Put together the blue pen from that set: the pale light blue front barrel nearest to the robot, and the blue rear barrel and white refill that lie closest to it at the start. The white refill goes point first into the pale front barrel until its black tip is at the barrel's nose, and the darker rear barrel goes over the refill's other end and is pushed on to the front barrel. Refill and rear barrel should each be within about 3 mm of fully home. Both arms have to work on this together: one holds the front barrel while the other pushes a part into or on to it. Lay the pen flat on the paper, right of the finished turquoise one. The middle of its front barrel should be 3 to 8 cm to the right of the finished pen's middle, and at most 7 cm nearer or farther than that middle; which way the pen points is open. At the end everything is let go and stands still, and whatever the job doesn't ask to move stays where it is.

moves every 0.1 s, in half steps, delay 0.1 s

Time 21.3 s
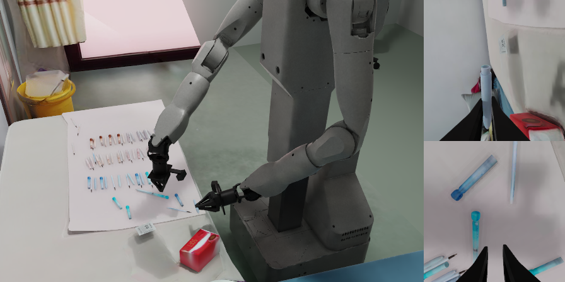C534 R447799607499600499473499404016e504687681 L482789572405517474518598496010e607703562 E500555

R518506485 L505500491503494510500
R514506490 L503500492502496507500
R512506491 L504496484501494509500e504504531
R512504490 L502496482501492509500e501506537
R516504487 L508502496504496508500
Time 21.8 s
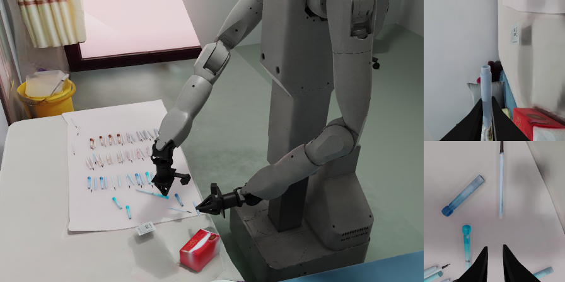C534 R451800602499600500473500404016e506688677 L483787567405506468507600499010e606704568 E500555

R515504488 L509504503504498508500
R514504490 L505500491502496507500
R514504492 L501498485500494506500
R511504493 L500496487500496506500e498502529
R508504496 L499500496e501502526
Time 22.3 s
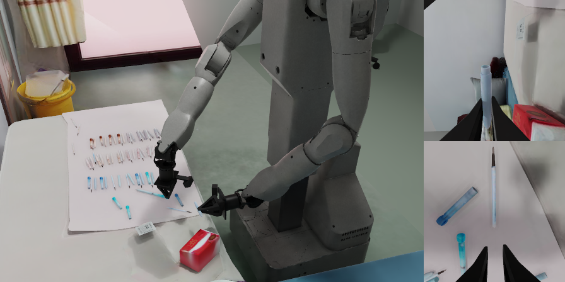C534 R454801599499600499473499404016e507689675 L485787566406500466500600500010e605705572 E500555

R504504501 L502502505
R501502503 L505504510
R501502504
R501502504
hold
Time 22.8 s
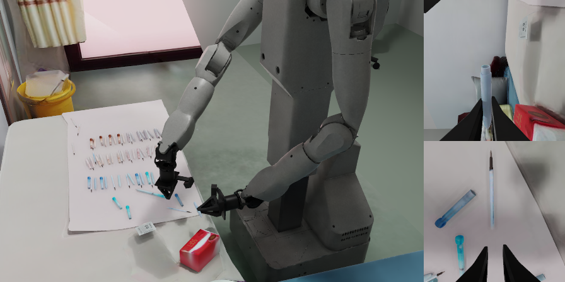C534 R454801598499600500473499404016e507689675 L484787566406500465499600501010e605705575 E500555

hold
hold
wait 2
R497518503
R497534503
R497536501
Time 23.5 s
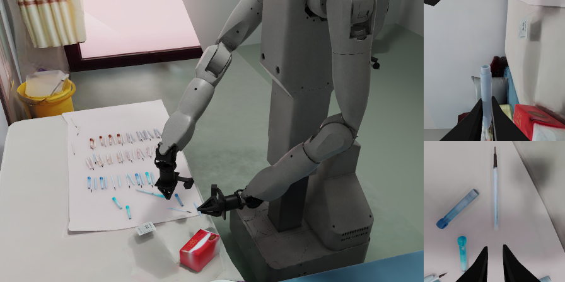C534 R454804600499600501472501404016e507689673 L484787566406500465499600501010e605705575 E500555

R501524492
R500512489
R495508490
R495510492
R498512495
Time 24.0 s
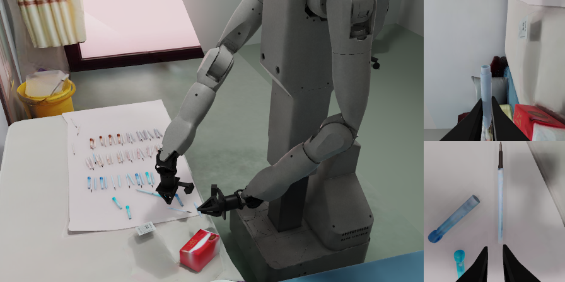C534 R454810601499600501472501404016e509689667 L484787566406500465499600501010e605705575 E500555

R500510494
R501510492
R499510491
R499504491
R500498489
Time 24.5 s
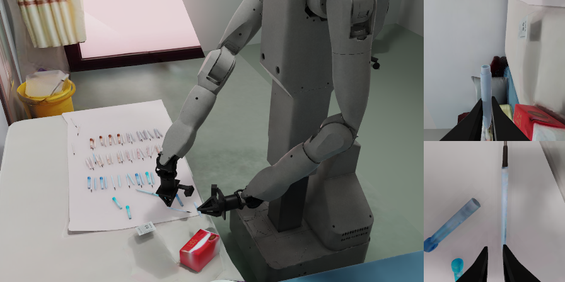C534 R454814601500600502472501404016e510688661 L484787566406500465499600501010e605705575 E500555

R498496493
R498496493
R498496495
R498498495
R498498495
R499498496
hold
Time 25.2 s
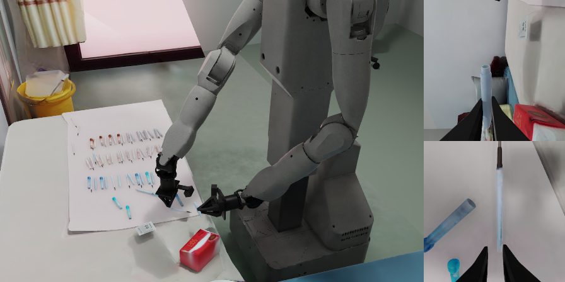C534 R454813600500600501473501404016e510688660 L484787566406500465499600501010e605705575 E500555

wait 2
R499504497
R496510494
R496506492500498500500
R500504487
R499508491
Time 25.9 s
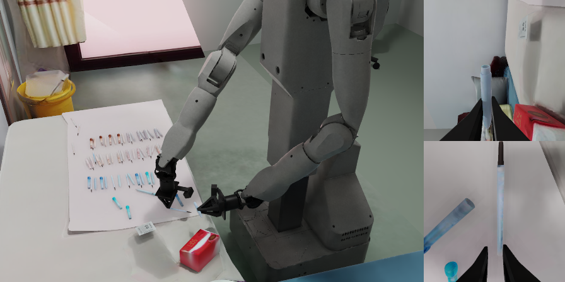C534 R453815600500600500473500404016e511686654 L484787566406500465499600501010e605705575 E500555

R500508500
R503500492
R501500496e499504508
R501502504e497504514
R492498505e497504514
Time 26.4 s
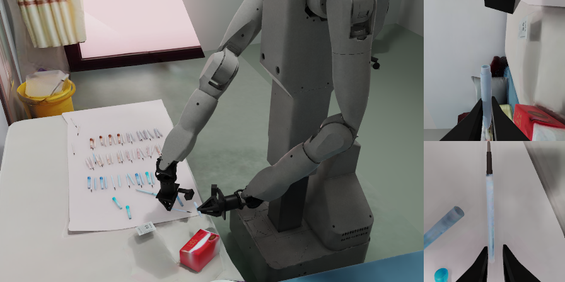C534 R454816598500600500475500403016e512684648 L484787566406500465499600501010e605705575 E500555

R493498506e500506513
Re502506511
R505504504
R508504501
R504500499
